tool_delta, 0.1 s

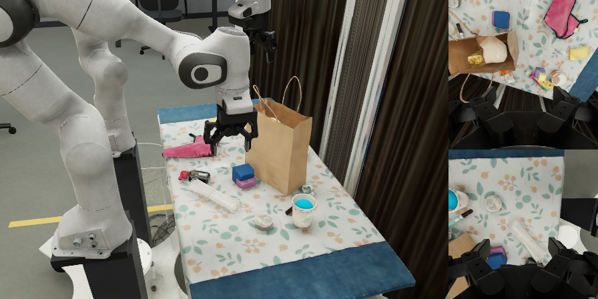R 17 558 849, 0 100 0, -97 0 -24, 85. L 122 408 1193, 14 98 10, -56 0 83, 85. Camera 818, 0 55 84, 100 0 0

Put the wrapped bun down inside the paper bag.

R500500500500500500501 L501499500500500501501
